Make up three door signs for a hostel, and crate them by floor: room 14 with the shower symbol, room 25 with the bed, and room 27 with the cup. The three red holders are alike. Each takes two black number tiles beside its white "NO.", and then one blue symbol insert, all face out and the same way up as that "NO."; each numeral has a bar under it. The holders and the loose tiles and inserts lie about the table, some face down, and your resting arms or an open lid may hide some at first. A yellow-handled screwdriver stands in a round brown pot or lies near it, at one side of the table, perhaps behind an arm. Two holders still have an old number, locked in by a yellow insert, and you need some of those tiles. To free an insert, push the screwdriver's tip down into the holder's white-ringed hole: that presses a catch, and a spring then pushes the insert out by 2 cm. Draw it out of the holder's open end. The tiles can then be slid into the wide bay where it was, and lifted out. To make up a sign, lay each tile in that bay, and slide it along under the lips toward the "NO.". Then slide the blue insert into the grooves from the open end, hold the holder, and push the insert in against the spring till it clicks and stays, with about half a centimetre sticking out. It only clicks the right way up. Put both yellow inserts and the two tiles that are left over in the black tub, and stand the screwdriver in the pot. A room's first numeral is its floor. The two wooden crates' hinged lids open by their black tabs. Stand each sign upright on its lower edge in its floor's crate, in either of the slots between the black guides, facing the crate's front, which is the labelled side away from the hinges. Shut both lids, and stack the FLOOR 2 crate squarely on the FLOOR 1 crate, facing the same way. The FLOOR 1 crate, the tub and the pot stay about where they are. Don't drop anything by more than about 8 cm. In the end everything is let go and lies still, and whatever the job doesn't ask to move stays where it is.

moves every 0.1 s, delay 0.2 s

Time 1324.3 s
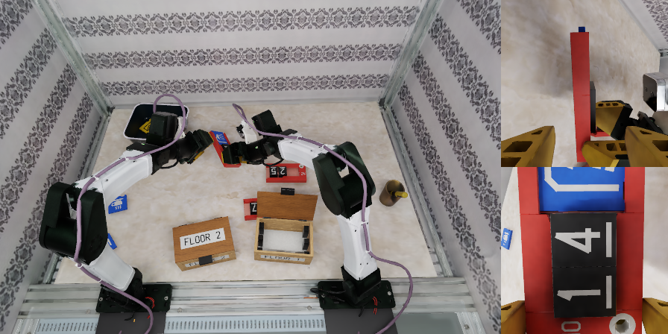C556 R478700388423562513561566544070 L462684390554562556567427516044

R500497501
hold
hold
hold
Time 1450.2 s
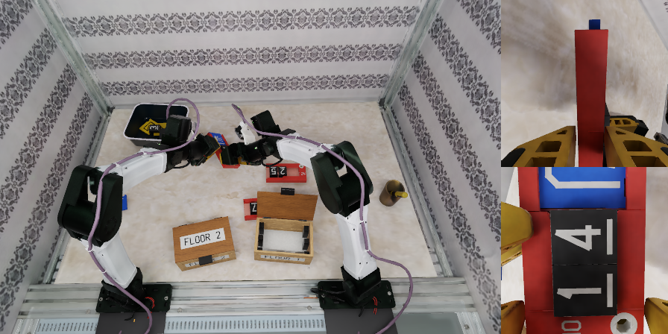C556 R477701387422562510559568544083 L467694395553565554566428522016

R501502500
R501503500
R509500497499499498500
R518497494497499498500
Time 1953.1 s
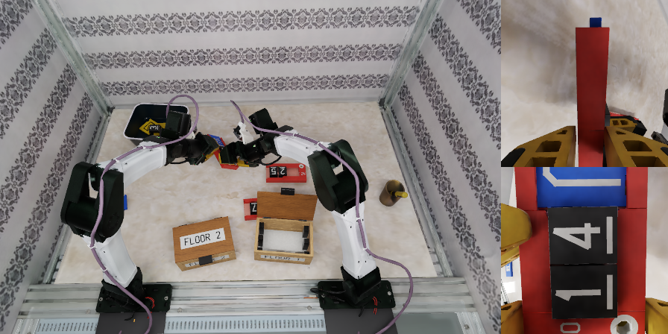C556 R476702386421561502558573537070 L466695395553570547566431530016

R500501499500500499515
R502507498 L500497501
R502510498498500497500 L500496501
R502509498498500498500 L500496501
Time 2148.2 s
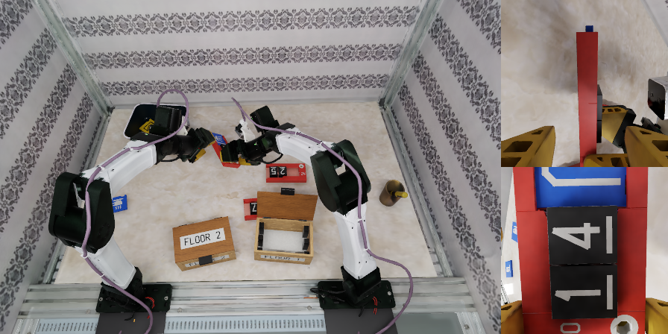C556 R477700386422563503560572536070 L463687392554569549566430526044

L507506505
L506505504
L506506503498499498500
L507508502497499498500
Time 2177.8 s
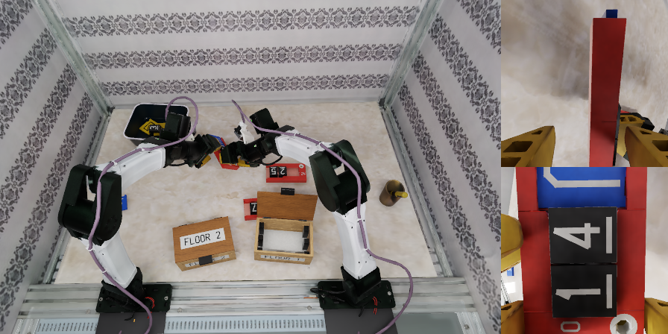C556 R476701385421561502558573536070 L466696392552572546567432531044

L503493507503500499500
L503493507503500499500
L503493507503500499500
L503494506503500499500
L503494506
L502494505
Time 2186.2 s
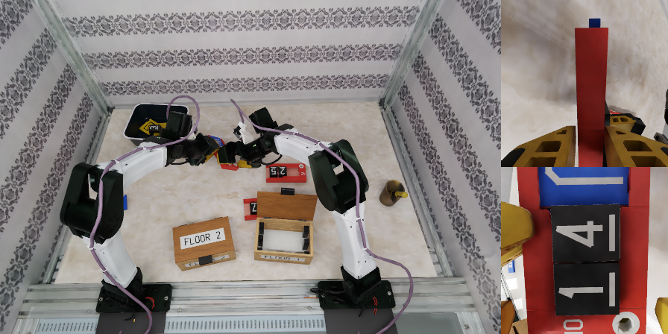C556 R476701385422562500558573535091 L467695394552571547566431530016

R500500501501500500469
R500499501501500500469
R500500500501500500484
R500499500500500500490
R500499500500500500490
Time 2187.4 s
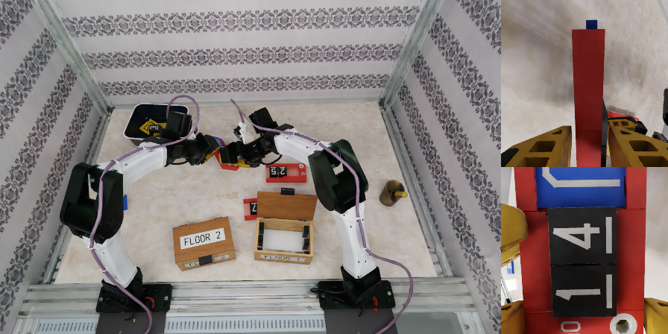C556 R476702385422562500558573535070 L467694395552570549566431529029

R500497500 L498506496497500501500
R500497500 L498506497497500501500
R500497500 L492503490495500502500
R500497500 L486500483494500503500
R500497500 L481490477494501503500
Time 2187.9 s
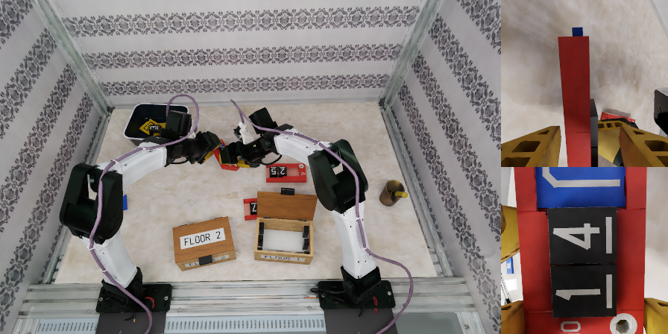C556 R476702385422562500558573535070 L467694395553569549566430528036

R500498500 L477483476496501502500
R500498500 L478482479497501502500
R500498500 L484492483496502502500
R500498500 L488498489497501503508
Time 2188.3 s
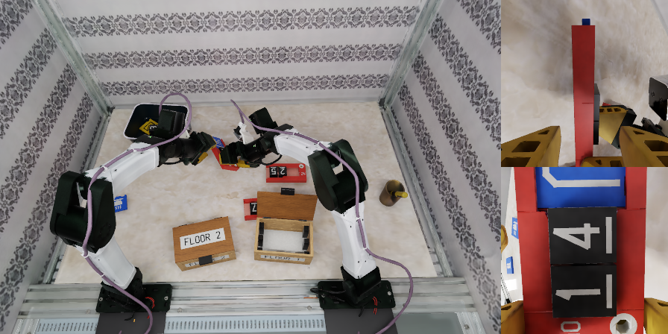C556 R476702385422562500558573535070 L462687390552570549565430530036

R500498500 L490500494497501503508
L489496497499500502500
L491494499
L496495501
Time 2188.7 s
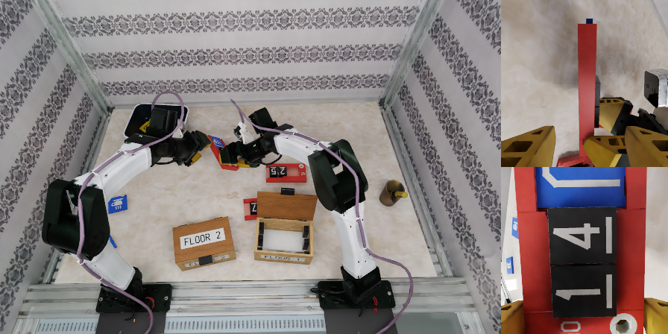C556 R476702385422562500558573535070 L459686388551572547566432532044

L501500502
L504503503
L505504504
L506506506
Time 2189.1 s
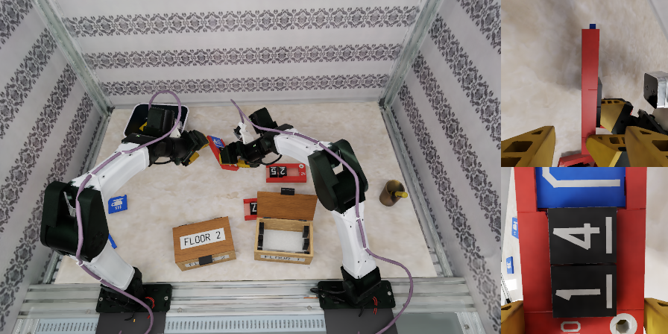C556 R476702385422562500559573535070 L458685388551571548566432532044

L505507506
L505506506
L505506506
L504507506
L504507506
L504507507
L503506506
L501503505
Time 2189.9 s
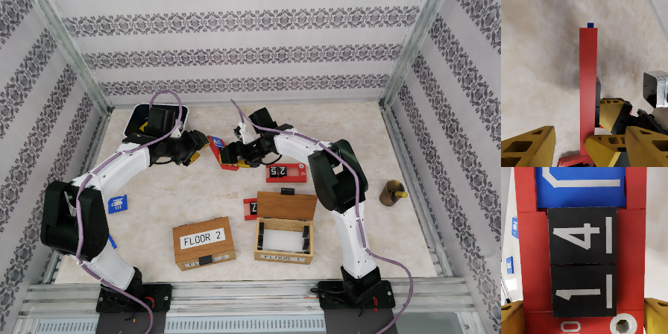C556 R476702385422562500559573535070 L459685388551571548566431531044

L500498505
L500495505
L500495504
L499498502
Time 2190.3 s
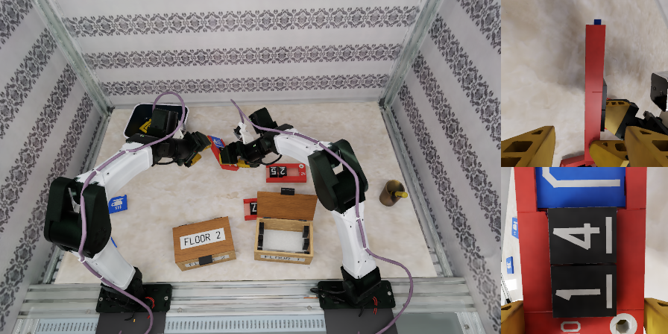C556 R476702385422562500559573535070 L460687389551572547566432532044

hold
hold
L499502499
hold
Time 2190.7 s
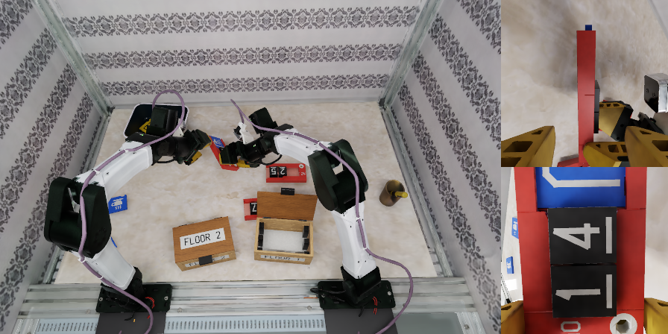C556 R476702385422562500559573535070 L460686389551571548566432531044

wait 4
L505505504501501499500
L510508509502500498500
L513514510501501498500
L513515508
L511513507
L509510506
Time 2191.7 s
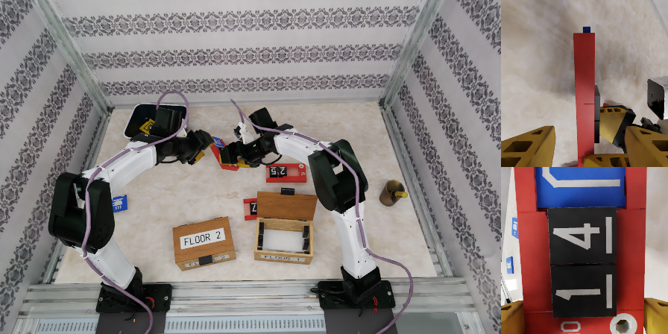C556 R476702385422562500559573535070 L463690392552571548567431529044

L506507504
L505507503498498499500
L504508502498498499500
L504510502497499499500
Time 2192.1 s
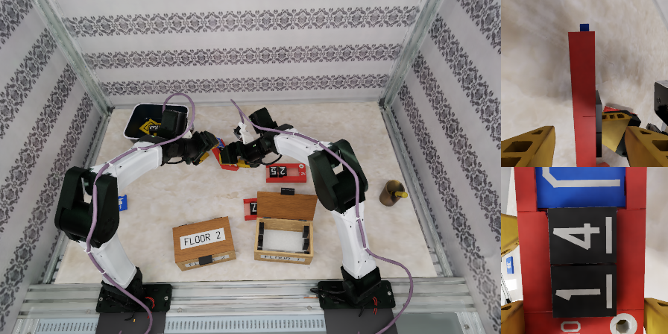C556 R476702385422562500559573535070 L465692393553570548567431528044

L505509502
L505506503
L504502503
L504500502
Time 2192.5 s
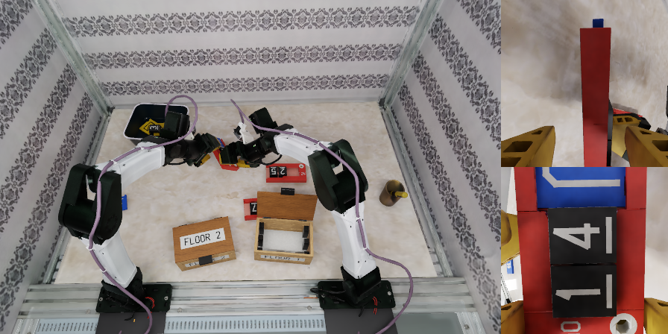C556 R476702385422562500559573535070 L466696393552572546567432529044

L502499502
L502499501
L502499501
L502499501
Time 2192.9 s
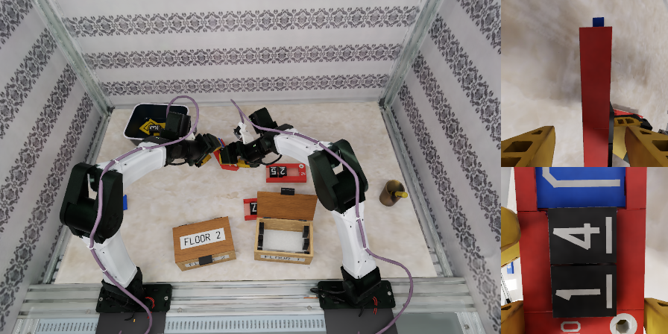C556 R476702385422562500559573535070 L466696394552571546567432529044

hold
hold
hold
hold
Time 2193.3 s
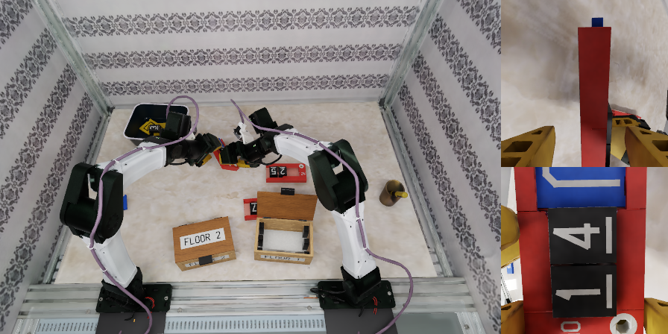C556 R476702385422562500559573535070 L466696394553571547566431530044

hold
L500499500500500500464
L500499500500500500464
L500500500500500500481
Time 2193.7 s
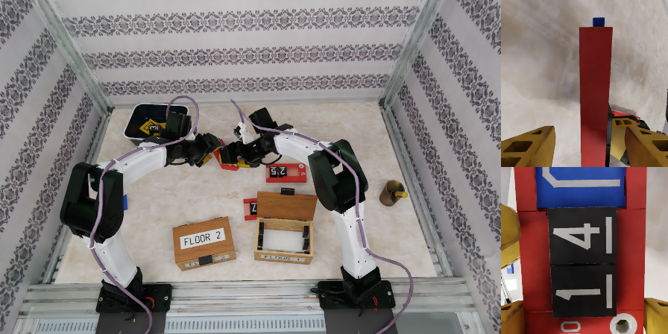C556 R476702385422562500559573535070 L466696394553571547566431531027

L499501500500500501493
L499500500500500501493
L499500500500500501493
hold
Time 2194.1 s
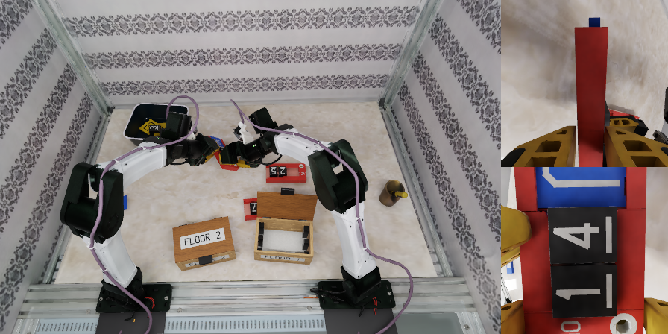C556 R476702385422563500559573535070 L467695394553571547566431530016

hold
R500499500500500501522
R500499500500500501522
R500500500500500500515
R500503499 L502496500
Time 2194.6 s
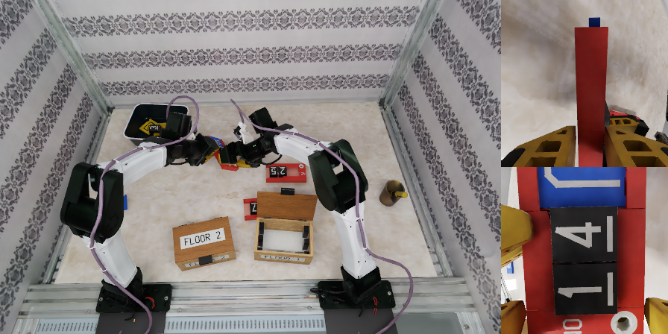C556 R476701385422562500558573536090 L466697394551572547567432532016

R500506499 L503494501
R500507499 L503494501
R510502497498499499500 L503494501
R521498495497499498500 L503494501
R530489494497500498500 L499491499
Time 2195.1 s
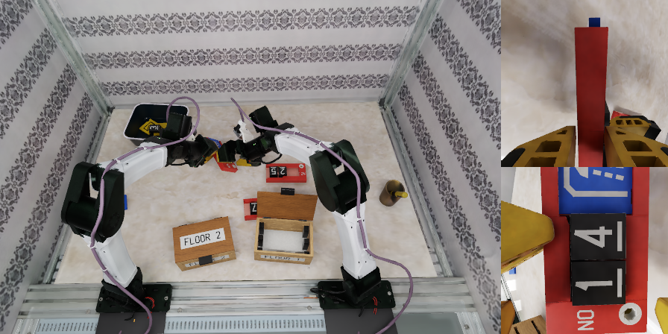C556 R476700385421562501558573536091 L466697394551573546567433532016

R538481495497502497500 L495488496
R537479493498502497500 L492487494
R526490489496500497500 L493487494
R518494491497502497500 L497481499503503498490
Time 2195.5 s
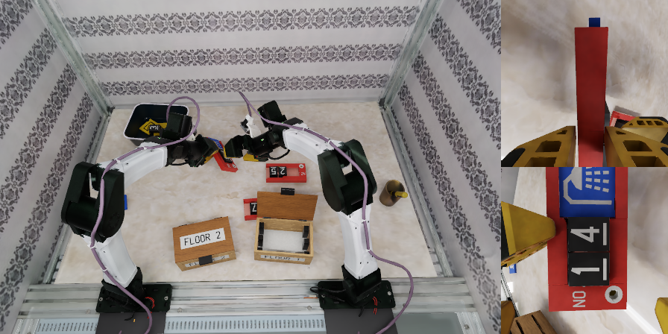C556 R485692388421562505559571538091 L466697394551573546567433532016

R515494495498505497500 L500476505506504498490
R509499495498504497500 L502478506506504498490
R505504493497503497500 L502481506506504498490
R502514494495503497500 L502488503504503498490
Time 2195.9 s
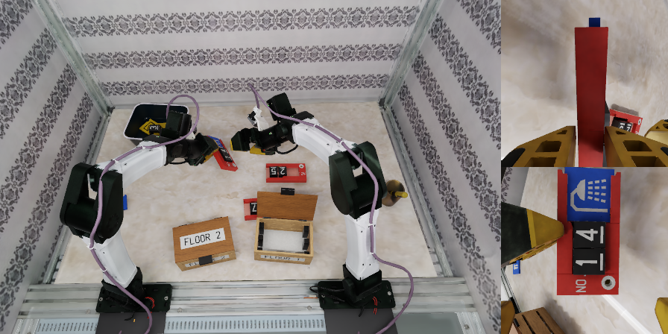C556 R488686388421560509558570541091 L466693395552571548567432529016

R500521494494503496500 L503492502503503498490
R499522495494503496500 L504492503503503498490
R496523495495502496500 L505492505503503498490
R496523495495502496500 L503493505503503498490
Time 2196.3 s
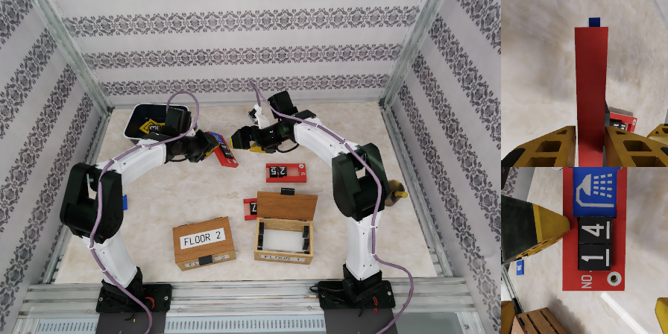C556 R488685388421560509558571540091 L467692395552570548568431527016

R497523495495502496500 L502496503502502498490
R499524495494502496500 L501500501
R501524496494502496500 L501501501
R501524496494502496500
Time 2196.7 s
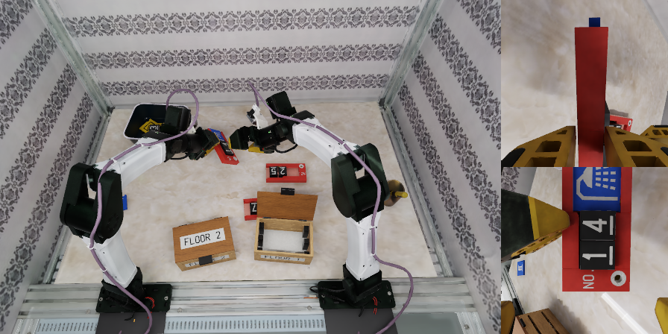C556 R486685388420560509558571541091 L467690397553569550567430525016

R501524496494502496500
R501522496495502496500
R500518497496501497500
R500514499497501498500 L500502501
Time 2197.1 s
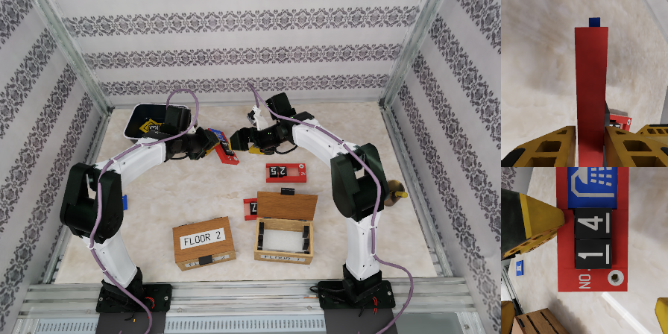C556 R487686387421561509559571539091 L468690396554569549567430525016

R500510501 L500503500
R501506501 L500504499
R500503500 L499503499
L499502499
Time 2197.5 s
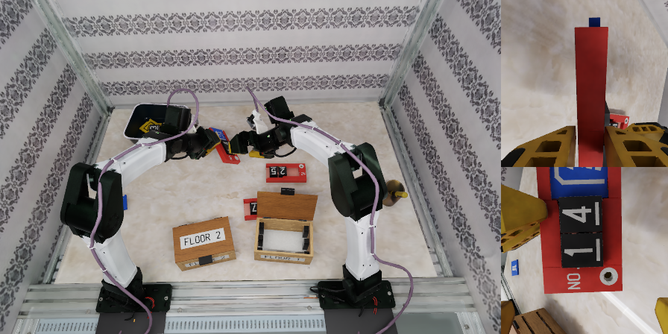C556 R487690387423563508561570536091 L468690397555567549567429523016

L499503499
L499502499
R494502502 L499503499
R487504505501499501500 L499502499
R483507505 L499502499
R482505506 L499502499
R484499507503499502500 L499502499
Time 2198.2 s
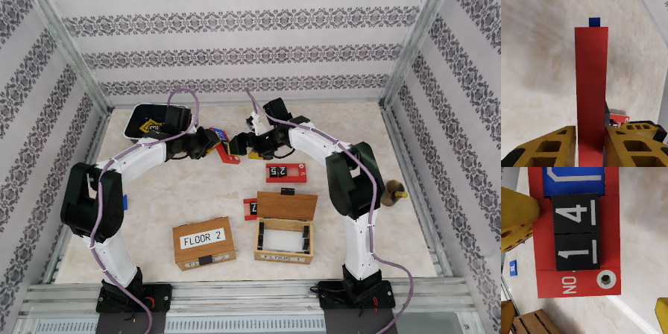C556 R485693387423563507561571535091 L468690397555567549567429523016

R486494509504500502500 L499502499
R489490510505500503500 L499502499
R490490509504500502500 L499502499
R490491508504500502500 L499502499
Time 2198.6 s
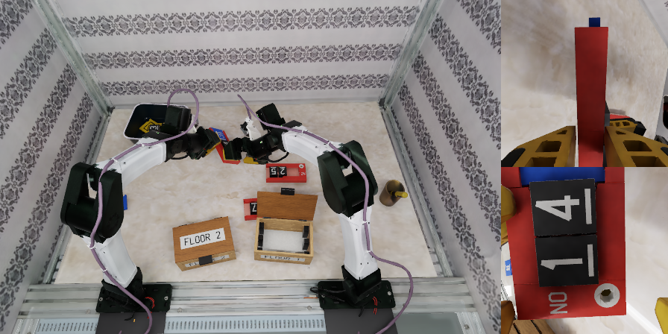C556 R481698386423564505561571535091 L468690397555567549567429523016

R489494507503500502500 L499502499
R489495506503499501500
R491494507503500501500
R493491507503500501500
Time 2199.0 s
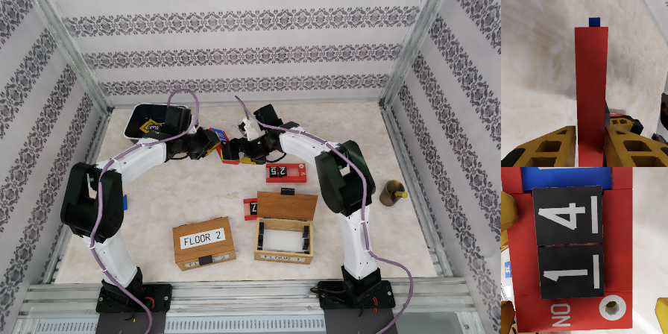C556 R480698386423564505561571536091 L468690397555568549567429523016

R495488508503500502500
R496488508504500502500
R496488508504500502500
R496489507503500502500
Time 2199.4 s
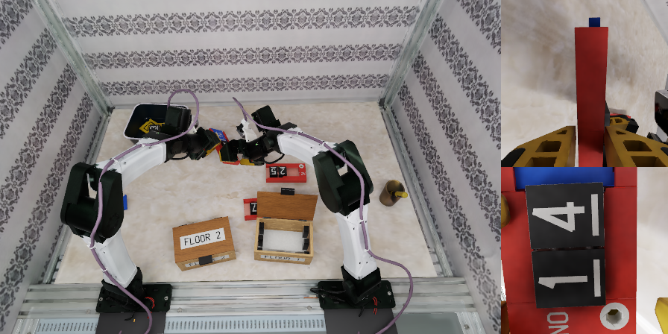C556 R479699386423564505561571536091 L468690397555568549567429523016

R496490506503500502500
R498493504
R499498501
hold
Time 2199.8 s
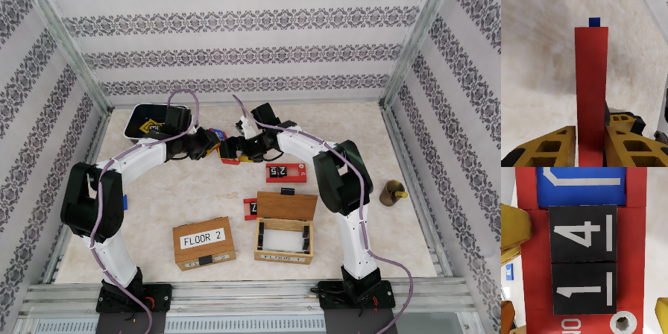C556 R478697388422563506560571538091 L468690397555568549567429523016

hold
R500499500500500500469
R500499500500500500469
R500500500500500500484
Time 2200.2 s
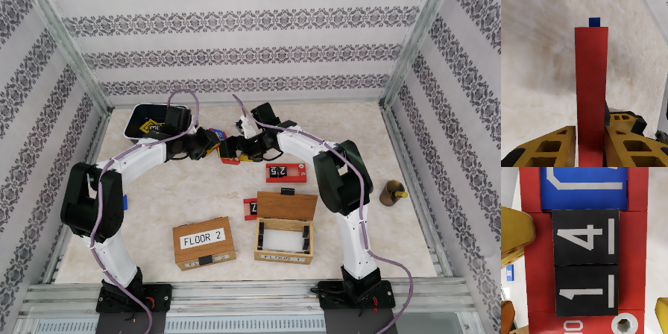C556 R477697388422562507560571538076 L468690397555568549567429523016

R500499500500500500490
R500499500500499500490
R500499500500500500490
R500499500
R500499499
L500500500500500501522
L500500500500500501522
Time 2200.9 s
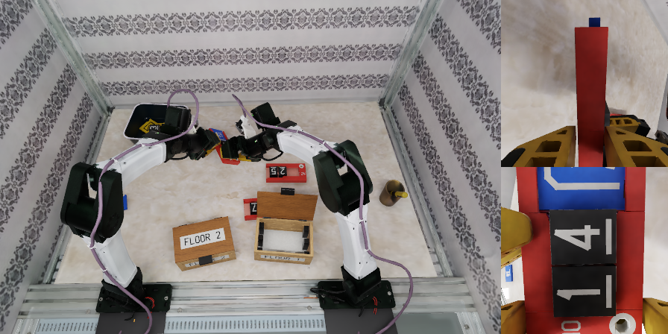C556 R478697388422563507560570538070 L468690397555568549567429523016

L500500500500500501517
hold
hold
hold
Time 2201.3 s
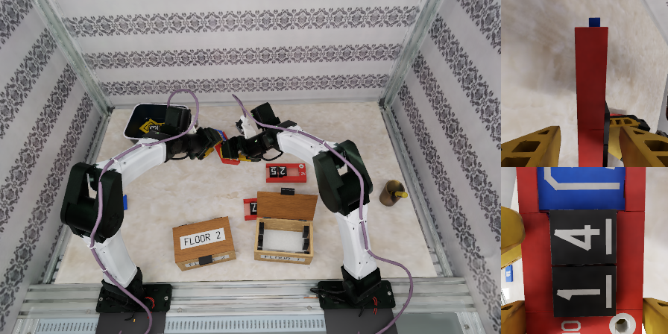C556 R478697388422563507560570537070 L468690397555568549567429523036

L494497494498500501500
L487494487496501501500
L481485482496500502500
L477477478
L479470477
L485476480
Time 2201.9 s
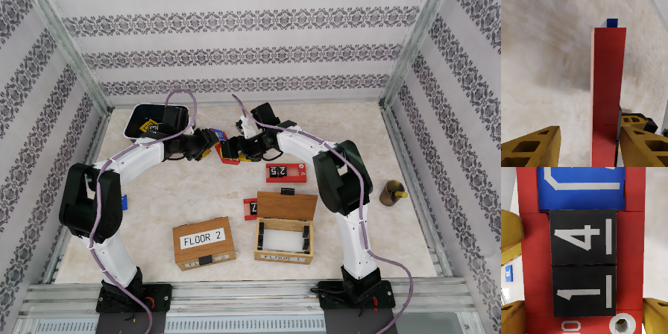C556 R477697388422563507560570537070 L464689395553570548568431525037

L489483483499500499508
L492488487499499499507
L492486489500499499500
L495491491
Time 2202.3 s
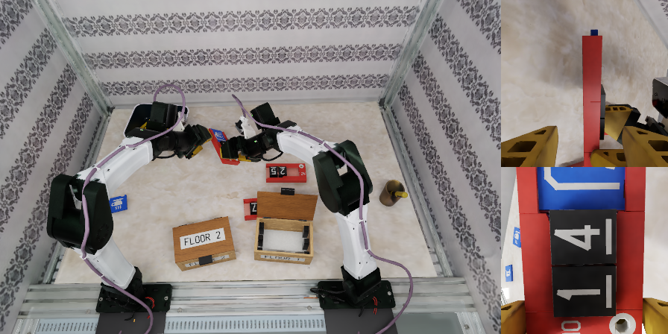C556 R477697388422563507560570537070 L461682392553569550568431524044

L499497492
L502501494
L504503495
L505505496
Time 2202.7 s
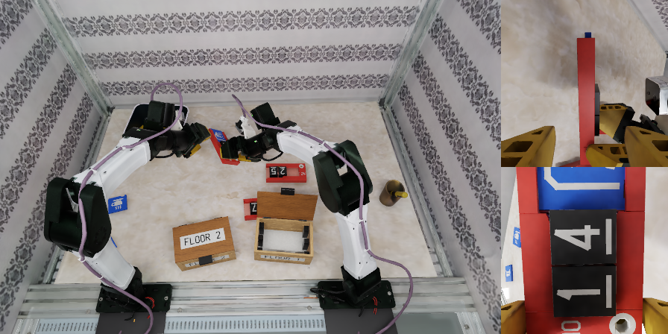C556 R477697388422563507560570537070 L460681392553568551568430523044

L504505497
L504505497
L503505497
L502505497
L502506497
L502505497
L501503499
hold
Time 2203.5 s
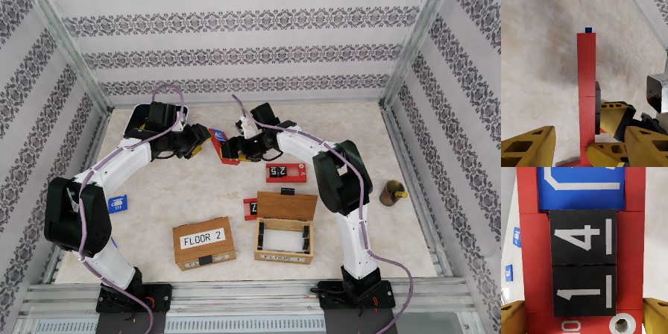C556 R477697388422563507560570537070 L461681392553568550568430524044

hold
hold
hold
hold
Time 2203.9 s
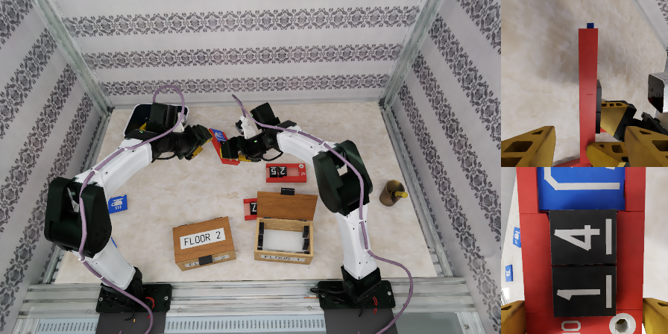C556 R477697388422563507560570537070 L461682391553568550567430525044

L504503505501501499500
L509506510502501498500
L513512511
L514516510
L512515508499501499500
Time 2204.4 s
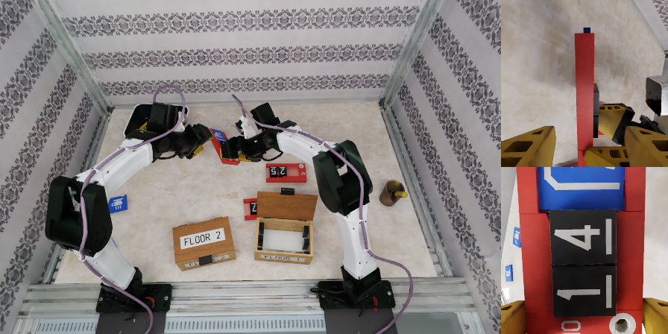C556 R477697388422563507560570537070 L463683393554567551566429523044

L508512507
L505509506
L505506506
L506506505
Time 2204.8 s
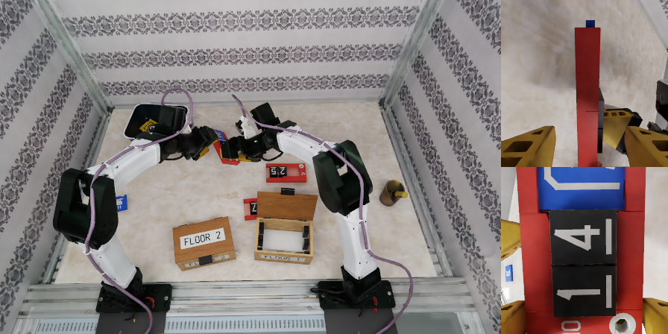C556 R477697388422563507560570537070 L465687395555567550566429524044

L506508505499500500500
L506509505
L505508504
L503504505
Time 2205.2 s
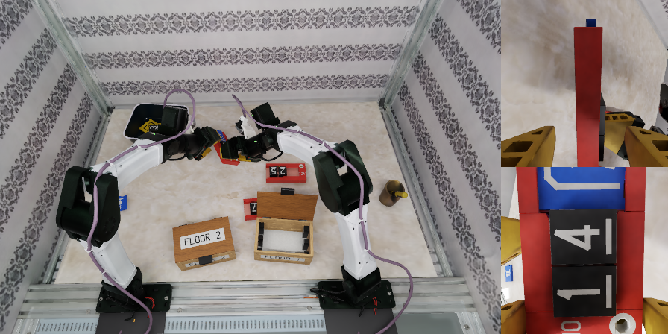C556 R477697388422563507560570537070 L467689395555567550566429524044

L502501504
L501500504
L501500504
L501501503
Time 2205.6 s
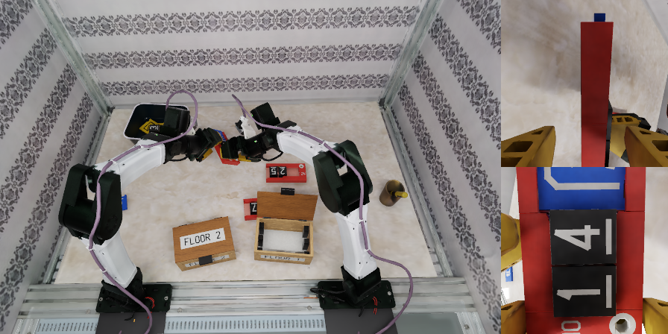C556 R477697388423563507560570537070 L468690396555568549566429524044

L501500503
L501500503
L501499503
L501497503
L501495503
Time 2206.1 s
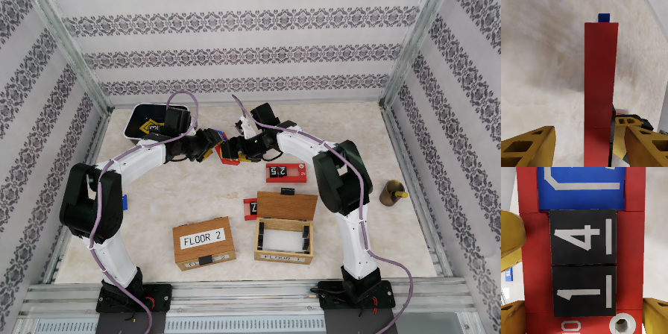C556 R477697388423563507560570537070 L468692396554568549566429525044

L501495503
L501495502
L501497501
hold
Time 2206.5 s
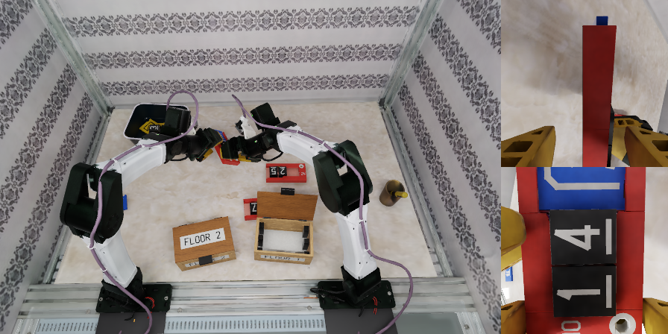C556 R477697388423563507560570537070 L468691396555568549566429525044

hold
hold
L500500500500501500464
L500500500500501500464
L500500500500501500482
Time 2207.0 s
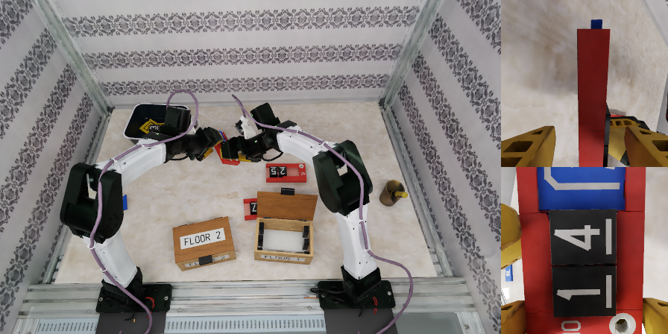C556 R477697388423563507560570537070 L468691396555568549566429524026

L500500500500500500493
L500500500500500500493
L499500500499500500493
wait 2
R500499500500499500522
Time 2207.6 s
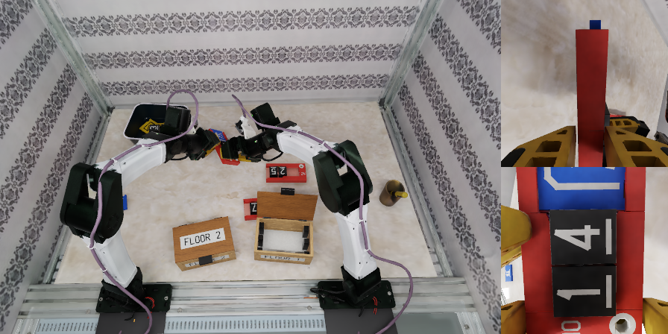C556 R478697388423563507560570537070 L468690397555568549566429524016

R499499500500499500522
R499499500500499500515
L500496501
L500495502
